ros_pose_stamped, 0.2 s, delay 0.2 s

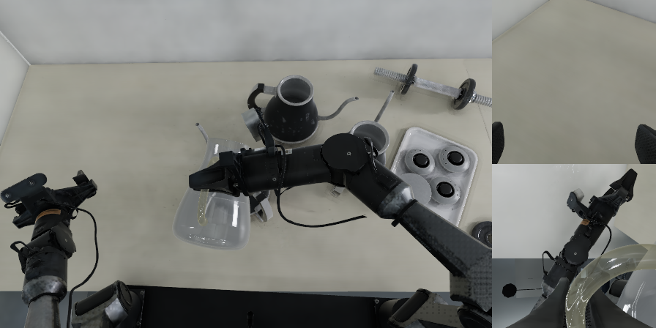R 189 95 369, -9 97 -22, 10 -21 -97, 11. L 238 441 180, 71 42 -57, 51 -86 0, 98. Camera 4 -2 869, 40 4 -92, 3 -100 -3
right_pose: {position: {x: 0.1886, y: 0.0945, z: 0.3688}, orientation: {x: -0.777, y: -0.069, z: 0.005, w: 0.625}}
right_gripper: {position: 0.0108}
left_pose: {position: {x: 0.2385, y: 0.4414, z: 0.1799}, orientation: {x: -0.855, y: -0.235, z: -0.446, w: 0.120}}
left_gripper: {position: 0.0979}

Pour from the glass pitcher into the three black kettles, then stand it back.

right_pose: {position: {x: 0.1691, y: 0.0959, z: 0.3503}, orientation: {x: -0.785, y: -0.135, z: -0.066, w: 0.601}}
right_gripper: {position: 0.0000}
left_pose: {position: {x: 0.2386, y: 0.4414, z: 0.1801}, orientation: {x: -0.855, y: -0.235, z: -0.446, w: 0.120}}
left_gripper: {position: 0.0988}
